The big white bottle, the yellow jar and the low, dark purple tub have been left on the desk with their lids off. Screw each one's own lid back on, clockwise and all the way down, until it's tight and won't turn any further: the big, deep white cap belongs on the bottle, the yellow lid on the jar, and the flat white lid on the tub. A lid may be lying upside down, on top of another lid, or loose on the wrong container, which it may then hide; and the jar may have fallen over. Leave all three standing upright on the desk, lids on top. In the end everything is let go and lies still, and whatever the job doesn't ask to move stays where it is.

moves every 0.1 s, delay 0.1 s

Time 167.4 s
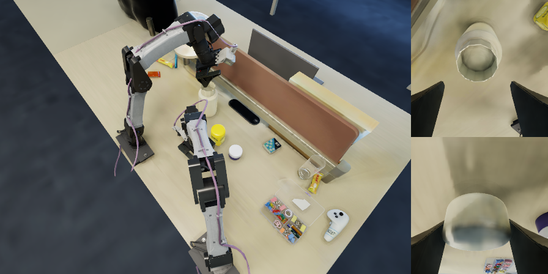C559 R497706348498600496572505569075 L503662426537593497490501400087

R500521498497499499490 L495504503
R500523493495500499490 L495504503
R500524491495500499490 L495504503
R500522492496500500490 L495504503
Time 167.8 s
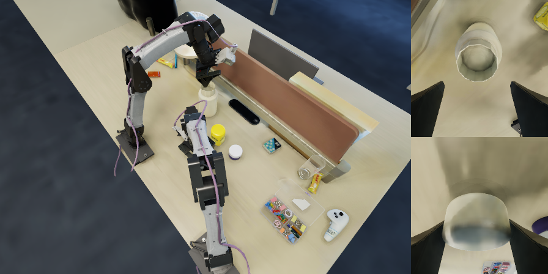C559 R497708349499600497572503570075 L503662426537593497490501400087

R501520490496500500490 L496503503
R500521490496500500490 L497501503
R501522490495500500490 L498499502
R501519490495500500490 L498499502
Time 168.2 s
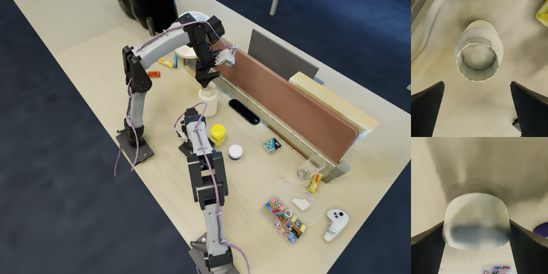C559 R497711350499600498572502570075 L503664426535594498489501401087

R501517490495500500490 L498499502
R500514490496500500490 L498499501
R500513490496500500490 L499499501
R500513490496500500490 L499499501
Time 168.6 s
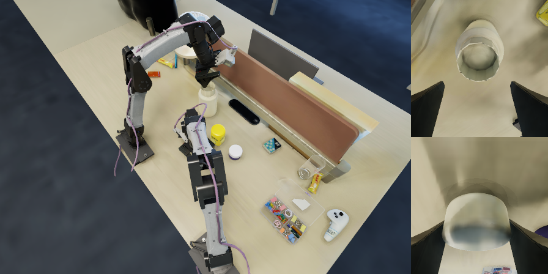C559 R497712350499600497572503570075 L502664426535594498489502401087

R500513490496500500490 L498499501
R500513490496500500490 L499499501
R500513491496500500490 L499499501
R500512491496500500490 L498498501
R500512491496500500490 L498498501
R500513491496500501490 L499498501
R500512491496500501490 L499498501
R500512491496500500490 L499498501
R500512491496500500490 L499498501
R500512491496500501490 L499498501
R500512491496500501490 L499498501
R500512491496500501490 L499498501
R500512491496500500490 L499498501
R500512491496500500490 L499498501
R500511492497500500490
R500510493497500500490
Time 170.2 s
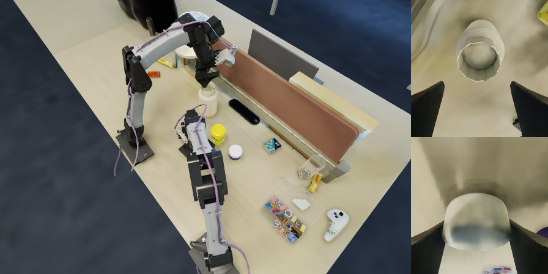C559 R497713349499600496572503570075 L502664427535594498490502401087

R500509493497500501490
R500508494
R500508493
R500508494
R500508494 L500504500499500502500
R500508494 L501510500497500505500
R501508494 L503521500496500506500
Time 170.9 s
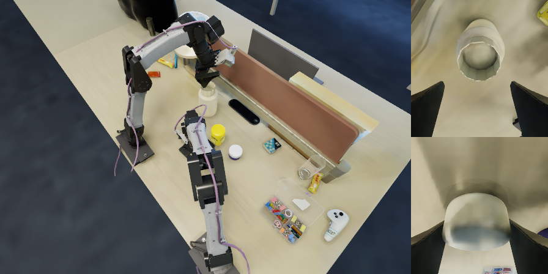C559 R497713349499600496572503570075 L502664427535594498490502401087

R501508494 L507530502497500506500
R500508494 L508536501497500506500
R500508494 L505538499496500506500
R501508494 L504535498496500506500
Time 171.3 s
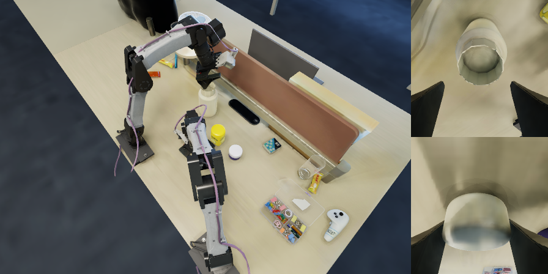C559 R497713349499600496572503570075 L503668428533594497490501401087

R500508494 L503531497496500505500
R500508494 L502525497497500504500
R500508494 L502524496497500504500
R500508494 L502522496497500504500
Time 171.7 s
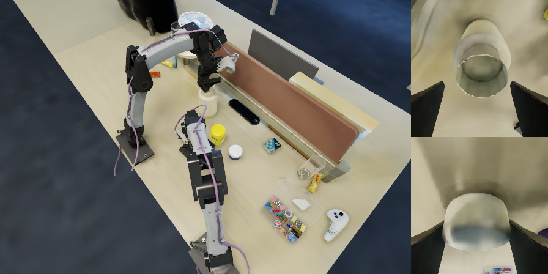C559 R497713349499600496572503570075 L503673428531595496490500401087

R501508494 L502520496497500503500
R500507495 L503520496498500503500
R500505496 L502520495498500503500
R500503498 L502516495498500503500
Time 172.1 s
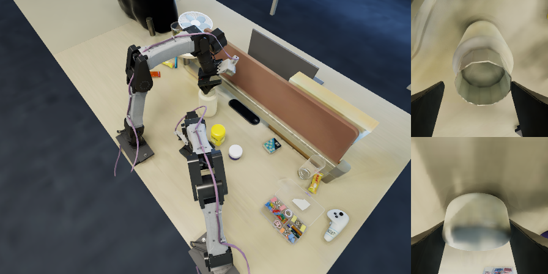C559 R498715348500600495572504570075 L504677428531595496490499401087

R500503498 L501513494498500503500
R500502498 L502510494498500503500
R500502498 L502510494498500503500
R500502498 L502510494498500502500
R500502498 L502510494498500502500
R499502498 L502510494497500502500
R500502498 L502510494498500502500
R499502499 L502509494498500502500
R500502499 L502509494498500502500
R500502499 L501509494497500502500
R499502499 L501509494497500502500
R499502499 L502509494498500502500
R500502499 L502509494498500502500
R500502499 L501509494497500503500
R500502499 L502509494497500502500
R499502499 L502509494498500502500
R500502499 L502509494498500502500
R499502499 L502509494498500502500
R499502499 L502509494498500502500
R499502499 L502509494498500502500
R499502499 L501509495498500502500
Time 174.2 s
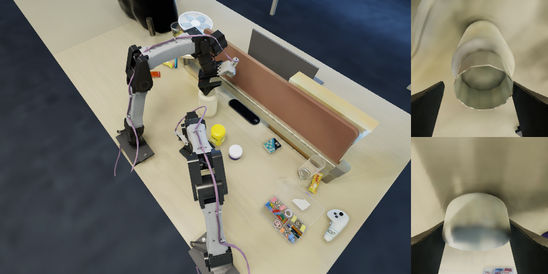C559 R498715348500600494571504570075 L504678428530595496490499401087

R500502499 L501507497
R500502499 L500506498
R499502499 L501505499
R499502498 L501505499
R499502498 L501504499
R499502499 L501504499
R499502499499500500514 L501504499499500501460
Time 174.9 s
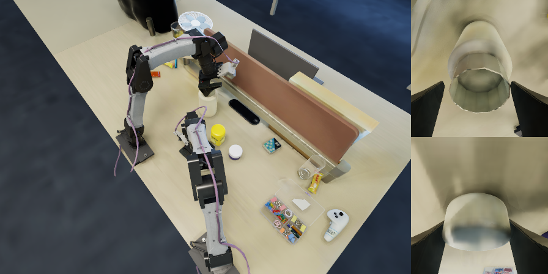C559 R498715348500600494571504570075 L504679427529596496490498401087

R499502499499500500514 L501504499499500501460
R500502499499500500512 L501504500499500501460
L500504500499500501460
L500504500499500501460
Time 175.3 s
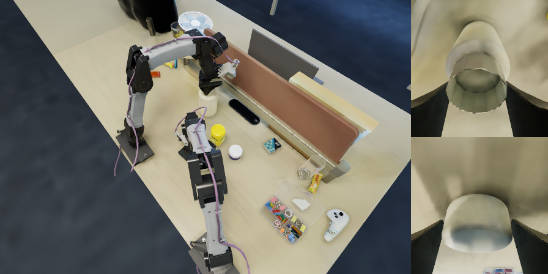C559 R498716347500600493571505570087 L504679427529596495490498401068

L500504500499500501460
L500504500
R500493500 L500499500
R500487500 L500494500
R500477501 L500485500
R499467504 L500475501
